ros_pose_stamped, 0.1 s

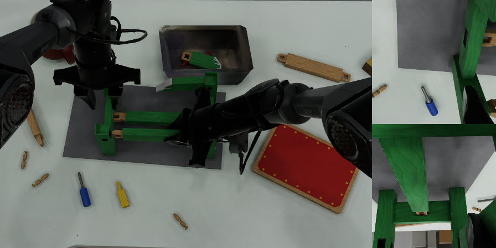R 333 54 88, 4 69 -72, -100 6 0, 15. L 383 181 125, -18 -1 -98, 3 -100 0, 31. Camera -23 23 955, 40 1 -92, 2 -100 0
right_pose: {position: {x: 0.3331, y: 0.0544, z: 0.0875}, orientation: {x: -0.638, y: 0.675, z: 0.254, w: 0.271}}
right_gripper: {position: 0.0145}
left_pose: {position: {x: 0.3827, y: 0.1812, z: 0.1254}, orientation: {x: 0.996, y: 0.015, z: -0.092, w: 0.004}}
left_gripper: {position: 0.0311}

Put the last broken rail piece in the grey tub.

right_pose: {position: {x: 0.3321, y: 0.0526, z: 0.0809}, orientation: {x: -0.636, y: 0.682, z: 0.248, w: 0.262}}
right_gripper: {position: 0.0000}
left_pose: {position: {x: 0.3919, y: 0.1644, z: 0.1406}, orientation: {x: 0.991, y: 0.100, z: -0.082, w: 0.027}}
left_gripper: {position: 0.0316}
